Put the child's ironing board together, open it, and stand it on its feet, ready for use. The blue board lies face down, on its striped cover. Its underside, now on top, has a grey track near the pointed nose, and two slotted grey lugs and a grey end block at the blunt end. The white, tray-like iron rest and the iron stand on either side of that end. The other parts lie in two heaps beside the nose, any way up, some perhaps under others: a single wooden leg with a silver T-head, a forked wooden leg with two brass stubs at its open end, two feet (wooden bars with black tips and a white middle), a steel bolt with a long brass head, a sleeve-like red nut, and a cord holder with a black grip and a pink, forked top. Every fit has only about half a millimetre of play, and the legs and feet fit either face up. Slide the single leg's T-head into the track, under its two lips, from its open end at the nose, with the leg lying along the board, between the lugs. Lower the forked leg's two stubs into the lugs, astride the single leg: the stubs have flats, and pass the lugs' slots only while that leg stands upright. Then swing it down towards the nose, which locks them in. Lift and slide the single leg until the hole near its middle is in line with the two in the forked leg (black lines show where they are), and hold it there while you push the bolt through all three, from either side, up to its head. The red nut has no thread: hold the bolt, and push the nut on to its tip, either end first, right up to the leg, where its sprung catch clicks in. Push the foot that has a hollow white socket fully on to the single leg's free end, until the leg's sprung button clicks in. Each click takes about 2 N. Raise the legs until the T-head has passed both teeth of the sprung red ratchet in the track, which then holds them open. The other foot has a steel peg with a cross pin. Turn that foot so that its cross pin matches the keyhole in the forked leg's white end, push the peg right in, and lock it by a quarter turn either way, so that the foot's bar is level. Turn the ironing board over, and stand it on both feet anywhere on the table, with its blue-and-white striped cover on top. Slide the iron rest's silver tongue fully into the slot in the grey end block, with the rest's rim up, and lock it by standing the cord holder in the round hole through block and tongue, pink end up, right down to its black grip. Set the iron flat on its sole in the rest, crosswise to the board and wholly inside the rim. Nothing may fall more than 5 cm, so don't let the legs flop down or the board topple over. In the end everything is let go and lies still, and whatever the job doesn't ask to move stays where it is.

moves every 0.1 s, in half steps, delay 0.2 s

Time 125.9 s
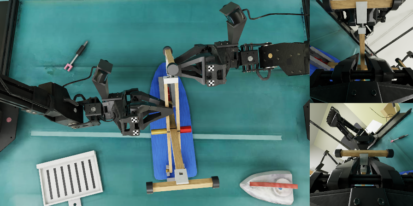C575 R504652309401500489493575566019 L508668292600499508505424435010

R500506494
R500506494
R500504494
R501504496
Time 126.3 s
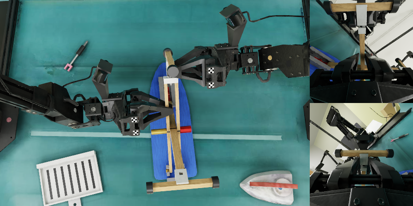C575 R504653308401500489493575566019 L508668292600499508505424435010

R501504496
R500504494
hold
hold
hold
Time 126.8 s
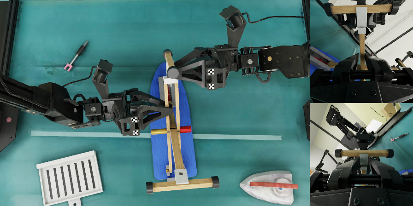C575 R504653308401501489493575566019 L508668292600499508505424435010

R500500500501504496490
R498500501502508491490
R499500502503520480490
R499502502505528474490
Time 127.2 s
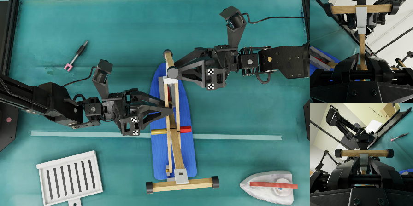C575 R504654308400502491495575566019 L508668292600499508505424435010

R499500504505532467490
R502502506504534463490
R502502506501532466490
R503502503497528470490
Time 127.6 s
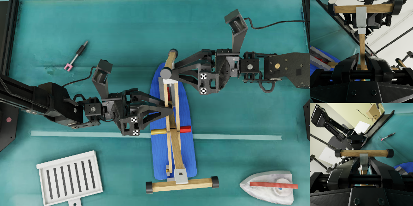C575 R504654308402517507518571568019 L508668292600499508505424435010

R501502502497522474490
R501502502495520476490
R501500504494518481490
R501502504494516485490
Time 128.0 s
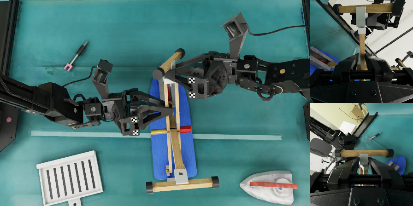C575 R505654309409534523540564565019 L508668292600499508505424435010

R501500504494518487490
R500498506496518487490
R500498506496520485490
R500500506495522483490
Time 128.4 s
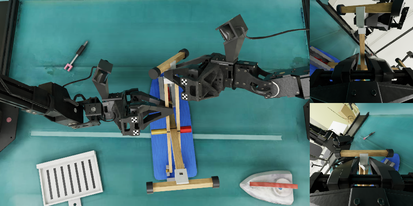C575 R505654309415543532553559562019 L508668292600499508505424435010

R500498508495528476490
R501502510496532472490
R502502508497536468490
R502502506498538465490
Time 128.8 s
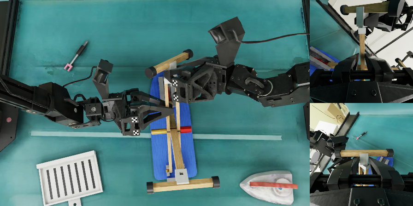C575 R506654309426553542567550555019 L508667292600499508505424435010

R504502507498538463490
R504502507500538463490
R504502505500538463490
R506502505501538462490
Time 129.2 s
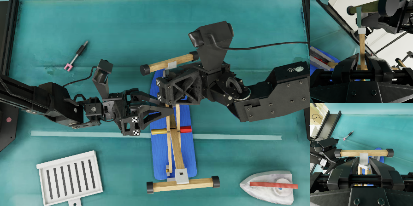C575 R506655309450567555586532539019 L508668292600500508505424435010

R505500503500536465490
R505500503501534466490
R505500503500528473490
R505500503501520481490
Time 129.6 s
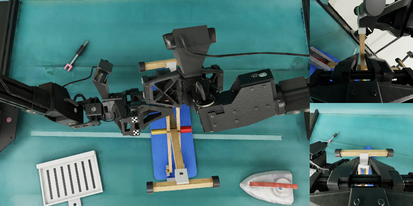C575 R507655309479574564597511520019 L508668292600500508505424435010

R504498501499512490490
R502500501499506496490
hold
hold
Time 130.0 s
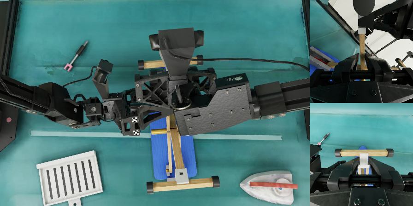C575 R507655309493575566599500511019 L508668292600500508505424435010

hold
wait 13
R502498501498504499519
R502500501498502499519
R500498500496502501515
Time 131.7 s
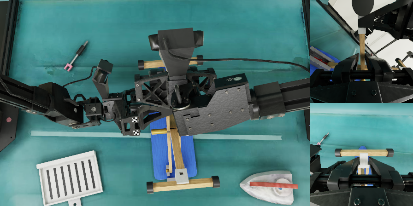C575 R508655309493575566599499510021 L508668292600500508505424435010

R494494502
R494494502
R494494500
R494494500
